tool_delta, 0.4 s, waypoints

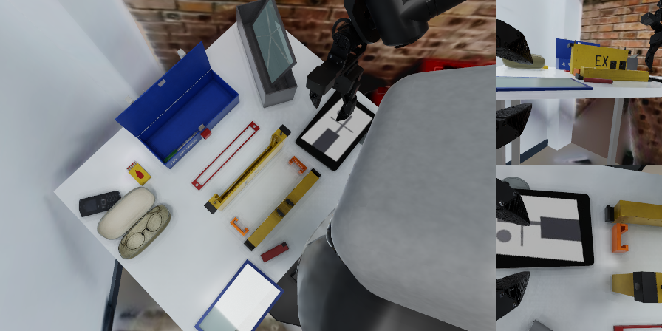R 217 801 304, -1 94 -33, -76 21 62, 62. L 41 837 -282, -33 16 93, 14 98 -12, 53. Camera 854, 0 98 19, 100 0 0

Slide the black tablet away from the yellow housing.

R491506529500500500501 L499500500500500500500
